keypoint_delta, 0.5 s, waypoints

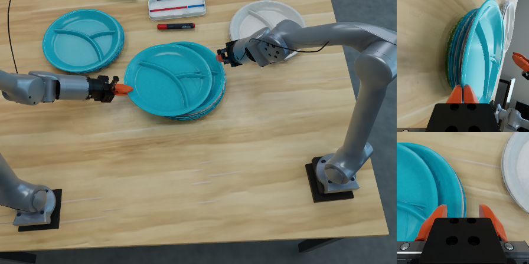R 63 878 640, -31 81 49, 92 12 38, 42. L -222 898 537, 75 59 30, 55 -80 22, 2. Camera 999, -2 91 41, 100 2 0

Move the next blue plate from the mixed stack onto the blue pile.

R500501499496498500504499504 L448471518499502502504495504
